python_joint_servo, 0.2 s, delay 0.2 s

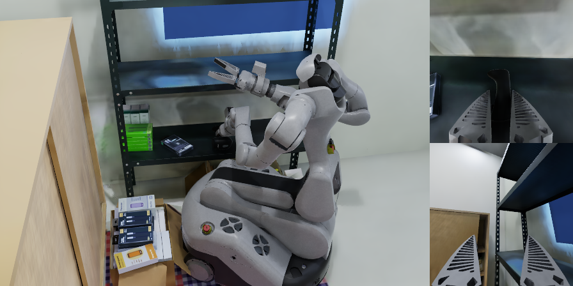R joints -118 -29 -7 -168 7 -6 -20, 416 -130 914, 92 18 34, 19 -98 0, 118. L joints 43 -13 61 -80 -29 59 21, 454 -351 433, 46 -53 -71, -80 -60 -7, 48. Camera -219 1467 1710, 30 -77 -56, -93 -37 0
right.servo_j([-2.055, -0.503, -0.128, -2.927, 0.124, -0.099, -0.344])
right.gripper.move(0.118)
left.servo_j([0.744, -0.227, 1.068, -1.388, -0.511, 1.023, 0.359])
left.gripper.move(0.048)

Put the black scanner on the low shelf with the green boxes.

right.gripper.move(0.119)
left.servo_j([0.743, -0.226, 1.070, -1.387, -0.512, 1.019, 0.359])
left.gripper.move(0.066)
